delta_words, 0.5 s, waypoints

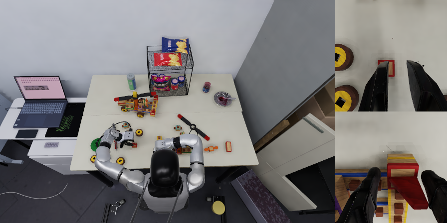R -31 1118 369, -2 100 1, -100 -2 -5, 44. L -203 1078 434, 61 79 -1, -2 0 -100, 20. Camera 1169, 1 85 53, 100 -2 0

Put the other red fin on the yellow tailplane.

R right 17 up 63 near 1 tipaway 0 open 1 L left 15 down 14 away 17 tipleft 8 close 1
